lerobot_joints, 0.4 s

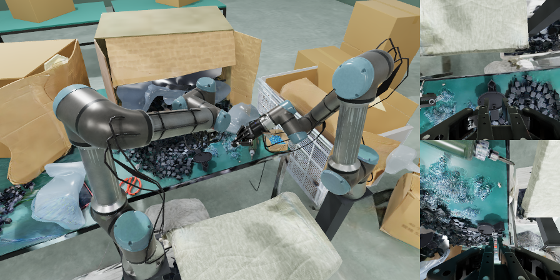R joints 106 -78 142 -185 -47 -52, 346 -48 131, 18 76 -62, -98 18 -6, 10. L joints 27 -85 109 -113 -88 -58, 352 101 179, 3 2 -100, 8 100 2, 27. Camera -512 412 1005, 70 -27 -66, -36 -93 0
{"right_j1.pos": 106.0, "right_j2.pos": -78.3, "right_j3.pos": 141.6, "right_j4.pos": -185.2, "right_j5.pos": -46.7, "right_j6.pos": -52.3, "right_grip.pos": 11, "left_j1.pos": 27.1, "left_j2.pos": -85.2, "left_j3.pos": 108.8, "left_j4.pos": -113.3, "left_j5.pos": -88.0, "left_j6.pos": -57.9, "left_grip.pos": 30}

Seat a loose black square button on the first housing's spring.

{"right_j1.pos": 106.0, "right_j2.pos": -78.3, "right_j3.pos": 141.6, "right_j4.pos": -185.2, "right_j5.pos": -46.7, "right_j6.pos": -52.3, "right_grip.pos": 0, "left_j1.pos": 41.2, "left_j2.pos": -69.2, "left_j3.pos": 101.6, "left_j4.pos": -99.8, "left_j5.pos": -104.7, "left_j6.pos": -41.1, "left_grip.pos": 31}
